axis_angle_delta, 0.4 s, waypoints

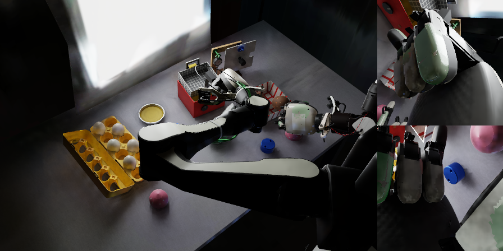R 278 -200 57, 25 -24 -94, -69 -72 0, 79, tips 32 123 80, 38 18 87, 23 72 13, 39 70 2, 56 70 -11. L 396 43 145, 13 13 -98, 81 -59 3, 55, tips 22 -114 78, 21 -32 82, 15 -74 14, 32 -74 2, 48 -75 -9. Camera -154 505 959, 52 -34 -78, -55 -84 0

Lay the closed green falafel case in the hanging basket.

right gripper: 7.6; thumb: 0.0 0.0 0.0; index: 0.0 0.0 0.0
left position: 0.3 -0.8 -4.6; rotation: -0.28 0.15 0.95 28.8; gripper: 6.8; thumb: 0.0 -0.2 0.0; index: 0.0 0.1 0.0
